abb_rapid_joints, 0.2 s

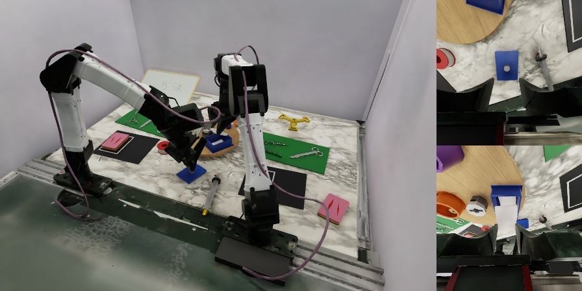R joints 32 131 122 -81 -3 68, 343 -44 107, -4 4 -100, -59 -81 -1, 45. L joints -70 96 62 -35 -22 -44, 160 -7 70, 47 -18 -87, -37 -93 -1, 65. Camera -473 -370 673, 75 29 -59, 37 -93 0
T_ROB_R: MoveAbsJ [31.7,131.3,122.1,-81.4,-3.3,67.6], vmax, fine, tool0;
T_ROB_R: g_MoveTo 44.6;
T_ROB_L: MoveAbsJ [-70.3,96.3,62.3,-34.9,-22.5,-43.8], vmax, fine, tool0;
T_ROB_L: g_MoveTo 65.0;

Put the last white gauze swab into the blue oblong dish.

T_ROB_R: MoveAbsJ [32.4,130.4,117.4,-75.3,-2.8,68.2], vmax, fine, tool0;
T_ROB_R: g_MoveTo 0.0;
T_ROB_L: g_MoveTo 65.7;
